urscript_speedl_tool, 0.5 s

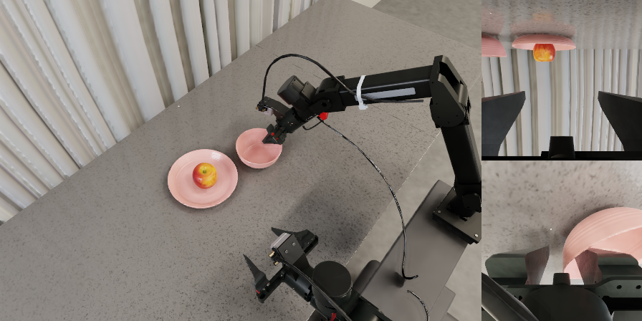R 80 766 644, -56 82 10, -49 -24 -84, 34. L 43 685 279, -68 22 70, -72 1 -70, 84. Camera 792, 0 81 59, 100 0 0

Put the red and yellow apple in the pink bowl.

speedl(in_tool([-0.003, 0.002, -0.044, 0.01, 0.00, 0.00]), a=5) # right
rq_move(149) # right
speedl(in_tool([-0.019, -0.040, 0.136, 0.07, 0.41, 0.04]), a=5) # left
rq_move(0) # left
